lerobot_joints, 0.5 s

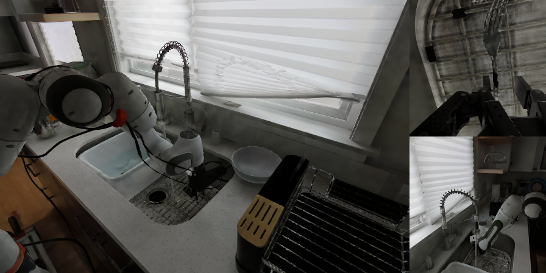R joints -7 42 -1 -112 2 161 -90, 621 -90 -184, 10 -2 -99, -98 16 -11, 31. Camera 136 -553 543, 64 56 -52, 65 -76 -1
{"j1.pos": -6.7, "j2.pos": 42.0, "j3.pos": -1.0, "j4.pos": -111.7, "j5.pos": 2.5, "j6.pos": 160.9, "j7.pos": -90.3, "grip.pos": 37}

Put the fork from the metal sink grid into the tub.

{"j1.pos": -6.9, "j2.pos": 45.4, "j3.pos": -0.9, "j4.pos": -109.6, "j5.pos": 2.4, "j6.pos": 163.2, "j7.pos": -90.6, "grip.pos": 37}
